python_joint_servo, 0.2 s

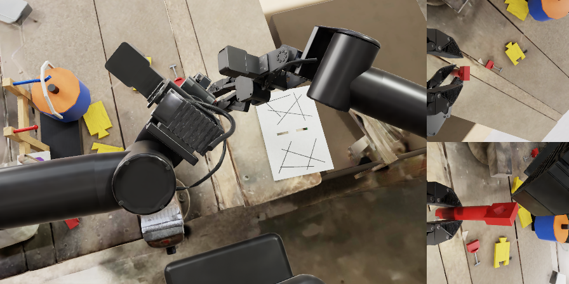R joints -71 -50 71 -105 -46 45 39, 494 -53 108, 15 63 -76, 98 -21 2, 20. L joints -106 29 -98 -125 162 -43 79, 474 -5 239, 49 -9 -87, 48 -81 35, 46. Camera 206 16 890, 24 -6 -97, -26 -97 0
right.servo_j([-1.233, -0.865, 1.237, -1.840, -0.805, 0.791, 0.673])
right.gripper.move(0.020)
left.servo_j([-1.843, 0.512, -1.706, -2.187, 2.831, -0.759, 1.386])
left.gripper.move(0.046)

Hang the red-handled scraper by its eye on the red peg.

right.gripper.move(0.000)
left.servo_j([-1.847, 0.488, -1.710, -2.188, 2.833, -0.795, 1.385])
